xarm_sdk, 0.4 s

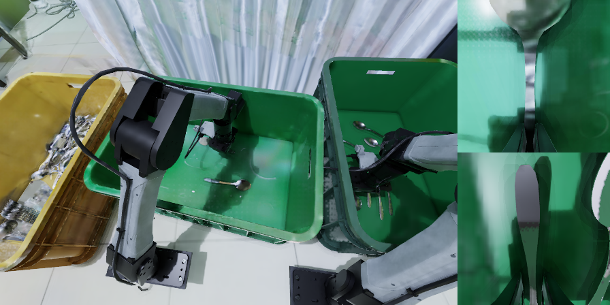R 290 -357 30, 0 0 -100, -1 -100 0, 17. L 398 95 30, 2 6 -100, 94 -35 0, 8. Camera 56 -3 653, 46 11 -88, 12 -99 -6
right.set_servo_cartesian([289.5, -357.3, 29.7, -179.9, -0.1, -0.5])
right.set_gripper_position(144)
left.set_servo_cartesian([397.9, 94.5, 30.2, -179.9, -3.9, 69.5])
left.set_gripper_position(70)

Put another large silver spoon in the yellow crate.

right.set_servo_cartesian([270.6, -349.2, 72.1, -178.5, 3.7, -0.5])
right.set_gripper_position(211)
left.set_servo_cartesian([384.4, 107.3, 71.6, -177.2, -3.9, 69.3])
left.set_gripper_position(0)
